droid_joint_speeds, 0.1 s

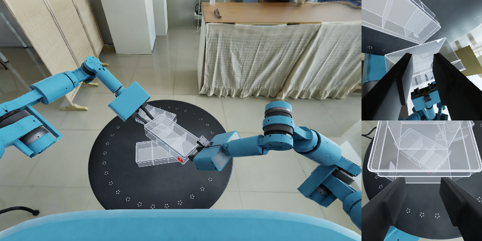R joints 145 -81 30 112 -136 85 34, 380 -57 186, 35 53 -77, 75 -65 -11, 42. L joints -148 -84 144 -38 86 -87 115, 534 127 189, -35 -65 -68, 75 -62 21, 23. Torso joints 212. Base. Head 0 50. Camera 64 -3 730, 66 0 -75, 0 -100 0

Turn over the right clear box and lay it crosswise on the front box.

[-0.06, -0.42, -0.09, 0.05, -0.52, 0.62, 0.24, 0.42, 0.00, 0.03, 0.03, -0.17, 0.13, 0.14, 0.18, 0.68, 0.000, 0.000, 0.000, 0.00, 0.00, 0.00]
